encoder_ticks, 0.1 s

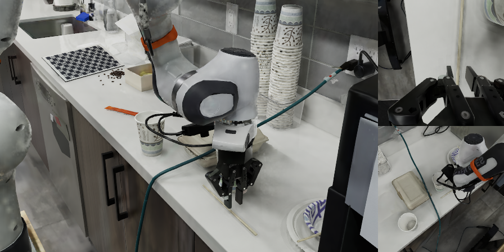R joints 18 23 -14 -137 12 160 87, 497 16 46, 1 -1 -100, 100 -7 1, 27. Camera -17 -593 620, 49 75 -44, 84 -54 0
2250,2308,1892,486,2187,3868,3042,27

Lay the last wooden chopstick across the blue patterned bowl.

2216,2363,1927,513,2214,3894,3004,27
